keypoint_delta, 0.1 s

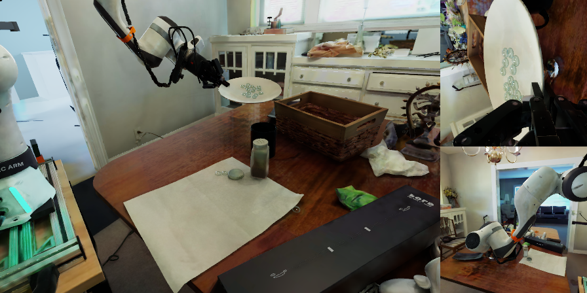R 9 193 874, 76 51 -40, -38 85 36, 8. Camera 382, -3 46 89, 100 6 0

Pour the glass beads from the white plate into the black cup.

R507495484496515510501501506
